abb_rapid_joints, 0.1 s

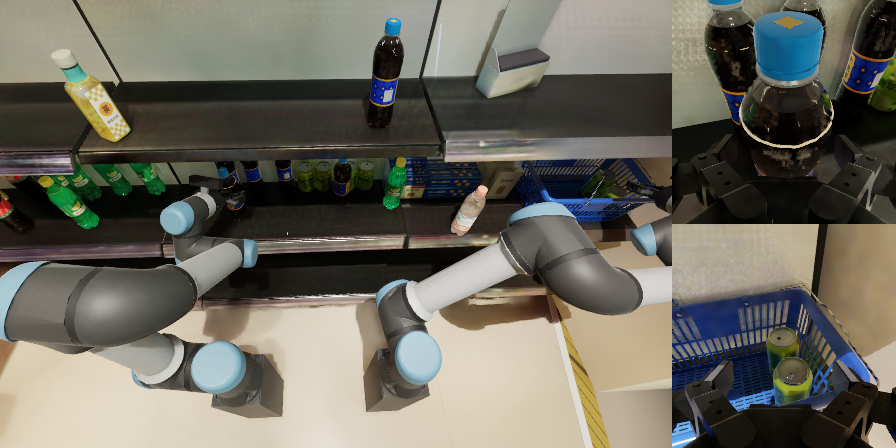R joints -261 -48 63 -141 -39 -45, 447 -1028 226, 83 -26 -50, -30 -95 0, 85. L joints -187 -89 137 -193 -96 4, 538 292 142, 80 -21 -57, -25 -97 0, 85. Camera -168 -19 960, 57 -4 -82, -5 -100 2
T_ROB_R: MoveAbsJ [-261.3,-48.3,62.5,-141.4,-39.2,-45.3], vmax, fine, tool0;
T_ROB_R: g_MoveTo 84.9;
T_ROB_L: MoveAbsJ [-187.0,-88.7,137.0,-193.2,-96.2,4.2], vmax, fine, tool0;
T_ROB_L: g_MoveTo 84.7;

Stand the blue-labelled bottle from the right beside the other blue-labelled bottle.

T_ROB_L: MoveAbsJ [-186.4,-95.0,139.2,-189.1,-96.7,4.5], vmax, fine, tool0;
T_ROB_L: g_MoveTo 84.8;
